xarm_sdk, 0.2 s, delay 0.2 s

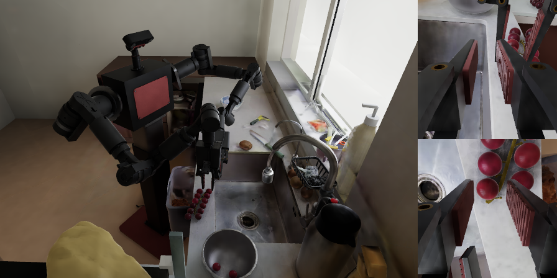R 492 -189 52, 0 -1 -100, -93 -37 1, 32. L 498 -125 82, 48 -81 -33, -84 -53 8, 18. Camera 929 -826 824, -46 68 -57, 83 56 0
right.set_servo_cartesian([491.8, -189.0, 51.9, 179.7, -0.3, -68.1])
right.set_gripper_position(318)
left.set_servo_cartesian([498.2, -124.9, 81.8, 166.0, -70.2, -44.8])
left.set_gripper_position(182)

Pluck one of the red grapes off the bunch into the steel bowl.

right.set_servo_cartesian([491.8, -189.2, 52.0, 179.7, -0.3, -68.1])
right.set_gripper_position(335)
left.set_servo_cartesian([476.5, -146.3, 51.3, 174.8, -71.3, -63.6])
left.set_gripper_position(199)
